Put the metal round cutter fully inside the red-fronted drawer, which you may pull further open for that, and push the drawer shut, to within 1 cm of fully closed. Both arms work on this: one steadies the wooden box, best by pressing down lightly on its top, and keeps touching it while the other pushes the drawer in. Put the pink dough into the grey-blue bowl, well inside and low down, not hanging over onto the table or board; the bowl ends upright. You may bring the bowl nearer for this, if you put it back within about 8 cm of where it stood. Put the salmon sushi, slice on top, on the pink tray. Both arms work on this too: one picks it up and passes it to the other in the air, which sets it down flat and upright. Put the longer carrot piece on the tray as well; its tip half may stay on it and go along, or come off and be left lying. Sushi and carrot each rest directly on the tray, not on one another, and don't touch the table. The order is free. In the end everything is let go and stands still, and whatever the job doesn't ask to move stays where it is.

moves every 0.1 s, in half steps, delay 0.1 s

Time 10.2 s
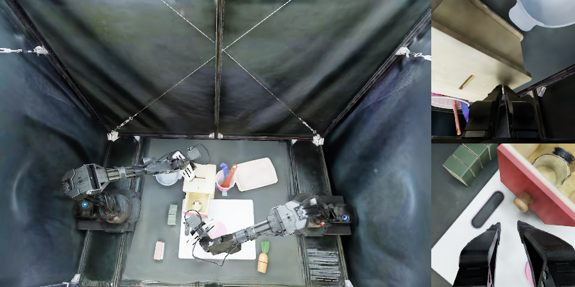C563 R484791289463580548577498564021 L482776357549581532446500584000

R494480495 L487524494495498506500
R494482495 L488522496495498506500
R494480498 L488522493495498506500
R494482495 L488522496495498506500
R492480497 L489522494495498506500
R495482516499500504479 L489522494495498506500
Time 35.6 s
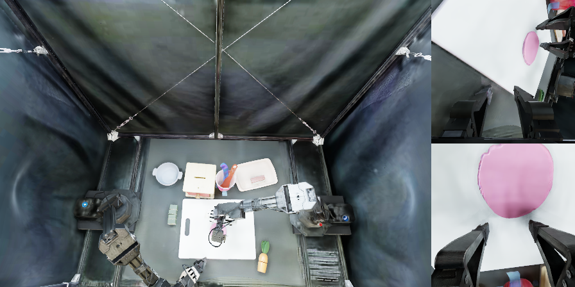C563 R515802298502600495402503519052 L495800252559561552548421538033

R485488496 L503498525497492500500
R485488496 L503500525497492500500
R487490497 L502498527499492502500
R490492497 L503498525499492502500
R494492498 L501498524497492500500
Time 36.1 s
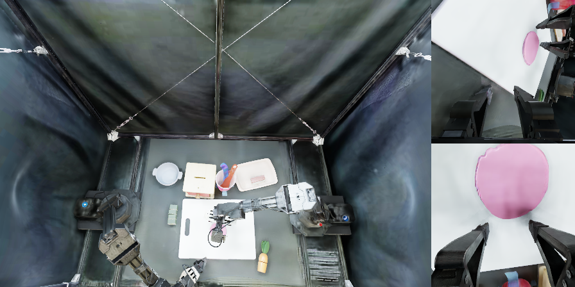C563 R514801297501600495402502519052 L495800252559561552548421538033

R494492498 L503498525497490500500
R496494499 L502498527499490502500
R496494499 L503498525497492500500
R496492499 L502498527497492500500
R496494499 L501498524499492502500
R496494499 L503498525497490500500
R496494499 L502498527497490500500
R496494499 L503498525499490502500
R496492499 L503498525497490500500
R497494498 L502500527497490500500
R496494499 L501500524499492502500
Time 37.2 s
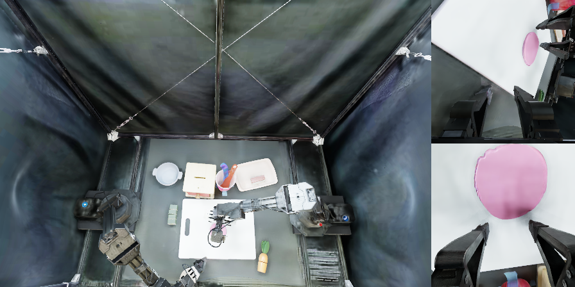C563 R513801297501600495402502519052 L495800253559561552548421538033

R496494499 L503498522497492500500
R497500498 L500498510497492500500
R497504495 L497498498497492500500
R498512493 L496500499499492502500
R501516493502498501500 L497498500497494500500
R498512486
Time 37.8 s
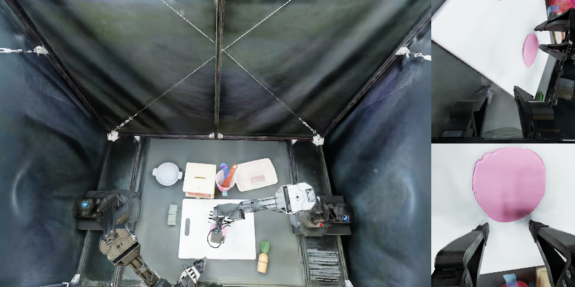C563 R513802297499600495402500519052 L495800253558561554547421539033

R496512476
R491512463
R487510449
R486510440
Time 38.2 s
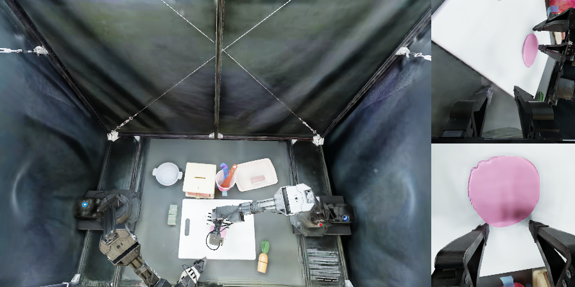C563 R510802294498600496402499519052 L495800253558561554547421539033

R484510434
R486510430
R487512433
R488510434497496498500
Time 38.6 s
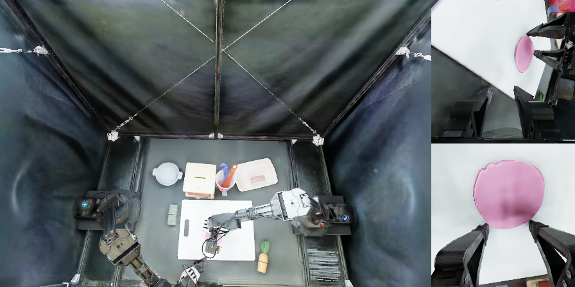C563 R507802287498600496402499519052 L495800253558561554547421539033

R500500500500500500500 L500500500500500500500
R500500500500500500500
R506500515
R508500516
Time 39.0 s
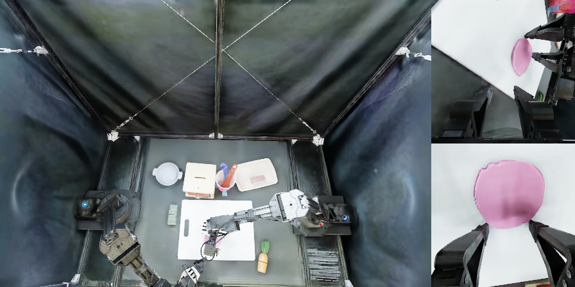C563 R506802284498600495402499519052 L495800253558561554547421539033

R509500515
R507500513
R509500515
R507500513
R507500513
R507500513
R507500513
R507500513
R507500513
R507500513
R507500513
R507500513
R507500513
R507500513
R507500513
R507500513
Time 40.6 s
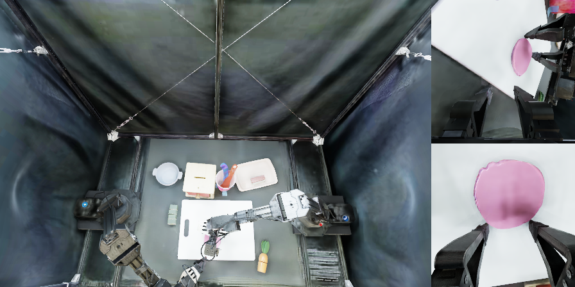C563 R506802284498600495402499519052 L495800253558561554547421539033

R507500513
R506500512
R506500512
R506500512
R506500512
R506500512
R506500512
R506500512
R506500512
R506500512
R504500508
R499498502
R497500495499500502500
